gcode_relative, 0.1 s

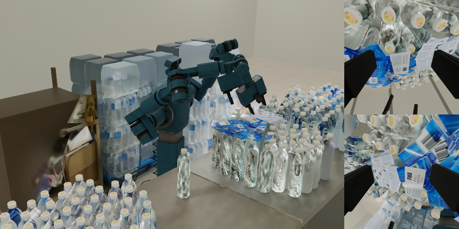R 562 -182 361, 28 40 -87, -58 -65 -49, 72. L 427 -56 347, 39 -11 -91, 65 73 20, 70. Base. Camera 878 -2015 984, -37 86 -34, 92 40 0

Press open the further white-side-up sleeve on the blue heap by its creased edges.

T1 G91 G1 X0.8 Y0.8 Z0.8 A-3.1 B2.5 C-0.2 S62.9
T2 G91 G1 X3.2 Y-1.0 Z2.2 A0.1 B2.4 C0.4 S63.0
